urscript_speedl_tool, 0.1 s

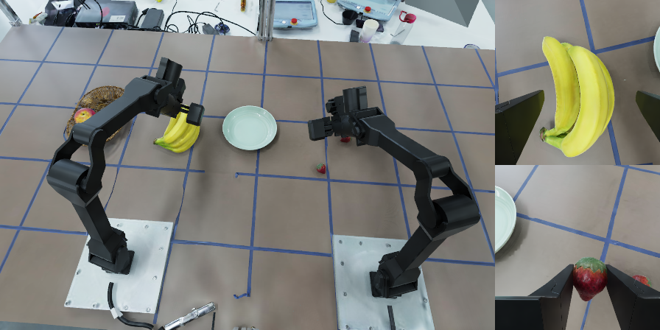R 269 725 541, -15 77 63, 97 0 23, 25. L -217 706 573, 4 87 48, 96 11 -27, 86. Camera 853, 1 88 47, 100 -1 0

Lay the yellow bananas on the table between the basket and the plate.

speedl(in_tool([0.000, 0.000, 0.000, 0.00, 0.00, 0.00]), a=5) # right
rq_move(199) # right
speedl(in_tool([0.010, -0.007, -0.028, 0.00, 0.00, 0.00]), a=5) # left
rq_move(1) # left
